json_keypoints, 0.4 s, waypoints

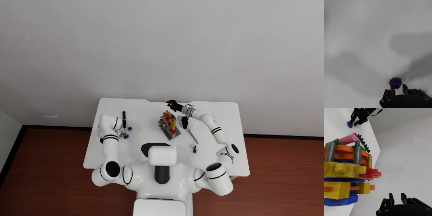R 526 -21 253, 55 73 -40, 32 26 91, 23. L 375 298 32, 27 -21 -94, 62 78 0, 25. Camera -157 -18 1373, 50 3 -87, 4 -100 -2
{"right": {"points": [460.1, -108.0, 301.6, 519.3, -26.1, 233.4, 533.2, -14.9, 272.5]}, "left": {"points": [343.1, 323.8, 145.1, 389.0, 315.6, 32.3, 360.9, 280.5, 32.4]}}

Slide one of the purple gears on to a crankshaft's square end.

{"right": {"points": [459.9, -107.9, 301.4, 519.2, -26.0, 233.2, 533.2, -14.8, 272.5]}, "left": {"points": [345.7, 319.2, 137.2, 391.0, 310.5, 24.3, 364.0, 276.9, 24.3]}}
